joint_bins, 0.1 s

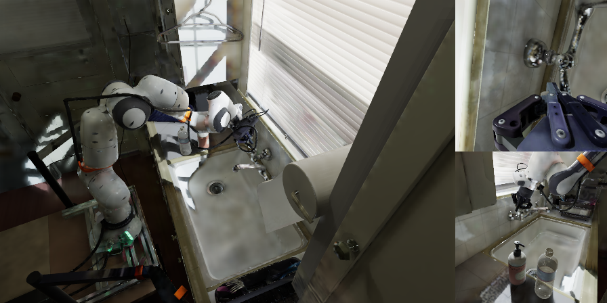R joints 19 14 -13 -119 -31 161 -59, 690 64 198, 49 -17 -85, -87 -10 -48, 3. Camera 132 -757 1091, 33 64 -70, 89 -46 0

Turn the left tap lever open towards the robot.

128 125 127 123 125 130 130 11
